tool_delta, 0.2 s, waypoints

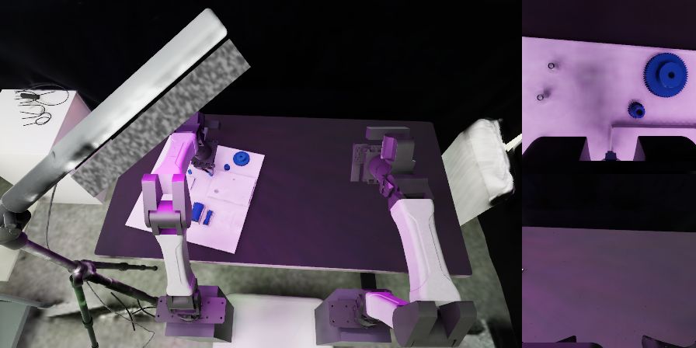R 282 759 440, 0 66 75, 100 0 -1, 73. L -193 940 549, 16 95 28, 97 -11 -20, 9. Camera 998, -2 87 50, 100 2 0

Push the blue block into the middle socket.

L498463483495501502491
